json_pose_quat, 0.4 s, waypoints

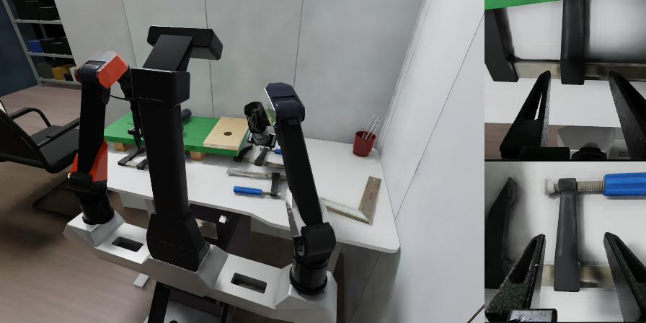R 482 -78 69, 65 5 -75, 1 -100 -6, 47. L 302 366 69, -3 6 -100, 1 -100 -6, 47. Camera -427 -311 610, 79 28 -55, 34 -94 -1
{"right": {"position": [0.482, -0.078, 0.069], "rotation": [0.028, -0.937, 0.006, -0.349], "gripper": 0.047}, "left": {"position": [0.302, 0.366, 0.069], "rotation": [0.028, -1.000, -0.006, 0.013], "gripper": 0.047}}

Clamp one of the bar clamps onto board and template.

{"right": {"position": [0.485, -0.069, 0.018], "rotation": [0.019, -0.938, 0.019, -0.345], "gripper": 0.046}, "left": {"position": [0.299, 0.371, 0.065], "rotation": [0.028, -0.999, -0.006, 0.021], "gripper": 0.046}}
